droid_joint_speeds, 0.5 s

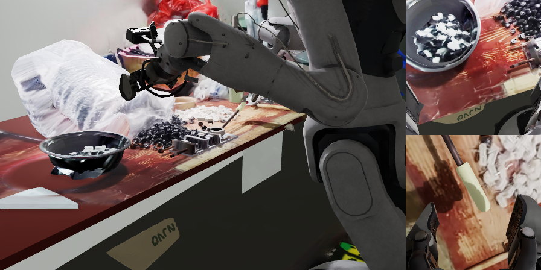R joints -57 -39 56 -97 -59 -49 56, 450 -270 98, 30 24 -92, 95 -18 26, 80. L joints 108 -81 -122 -134 52 -29 -61, 358 338 232, 79 -22 -57, -26 -96 1, 121. Camera -446 1151 463, 58 -76 -29, -79 -61 0

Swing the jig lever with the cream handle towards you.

[-0.01, -0.09, -0.05, 0.11, -0.18, 0.00, -0.13, 0.38, 0.00, 0.00, 0.00, 0.00, 0.00, 0.00, 0.00, 0.00]
